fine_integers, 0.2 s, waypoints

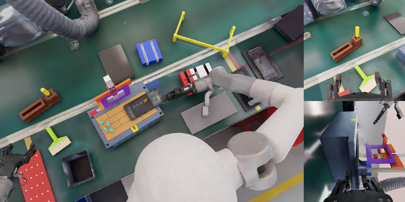R 340 -139 81, 9 99 -8, 0 8 100, 23. L 355 422 215, 75 -31 -58, -37 -93 0, 70. Camera 90 43 1037, 26 -12 -96, -42 -91 0
33998,-13878,8072,973,22597,20897,2314,35498,42162,21525,25961,-5011,13367,7040

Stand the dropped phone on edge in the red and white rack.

33889,-12290,8182,914,22539,20996,2396,35498,42162,21525,25961,-5011,13367,7040
